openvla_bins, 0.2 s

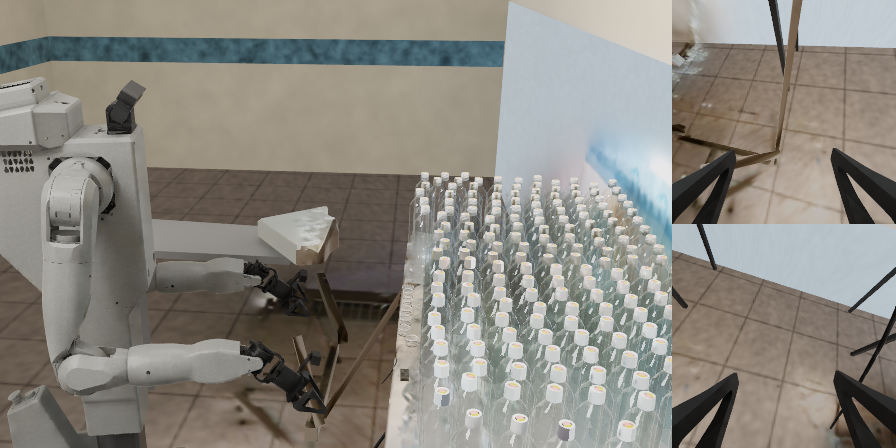R -40 471 1869, 78 60 19, 11 16 -98, 89. L -103 280 2409, 75 55 37, 9 46 -88, 89. Base. Camera 992, 0 -94 -34

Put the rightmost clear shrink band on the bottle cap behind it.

131 112 124 131 129 126 251 128 128 128 128 128 128 252 128 128 128
